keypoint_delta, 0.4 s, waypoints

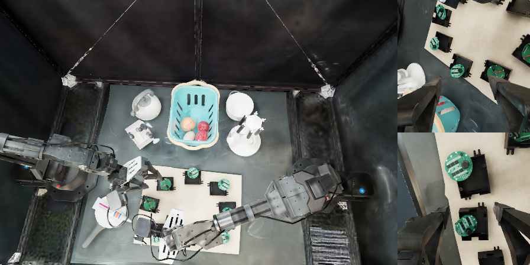R -92 870 -45, -26 96 -2, 22 8 97, 54. L -140 772 115, 67 72 -18, -73 60 -34, 57. Camera 959, 1 94 34, 100 -1 0

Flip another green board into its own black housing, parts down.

R455504487508507510515498518 L479520505568456516527427503
